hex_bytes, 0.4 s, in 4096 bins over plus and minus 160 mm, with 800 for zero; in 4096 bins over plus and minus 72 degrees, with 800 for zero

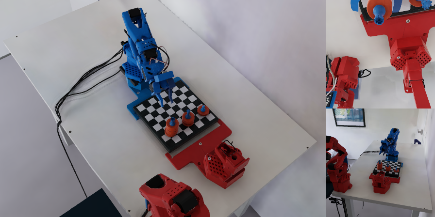R 11 793 570, 34 47 -81, 93 -2 37, 22. Camera 931, 1 82 57, 100 -1 0

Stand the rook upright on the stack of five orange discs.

done
